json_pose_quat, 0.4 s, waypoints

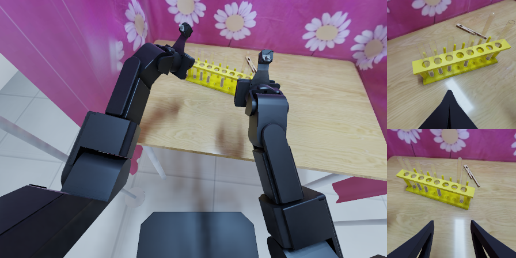R 587 -142 189, 86 -5 -51, -7 -100 0, 50. L 703 34 170, 59 -54 -60, -68 -74 -1, 0. Base. Camera 218 24 566, 50 0 -86, 0 -100 0
{"right": {"position": [0.587, -0.142, 0.189], "rotation": [0.015, 0.867, -0.030, 0.497], "gripper": 0.050}, "left": {"position": [0.703, 0.034, 0.170], "rotation": [0.160, 0.833, -0.325, 0.418], "gripper": 0.000}, "base": [0.000, 0.000, 0.000]}

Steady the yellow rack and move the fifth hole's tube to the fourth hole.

{"right": {"position": [0.587, -0.141, 0.189], "gripper": 0.049}, "left": {"position": [0.702, 0.034, 0.170]}, "base": [0.019, 0.007, 0.005]}
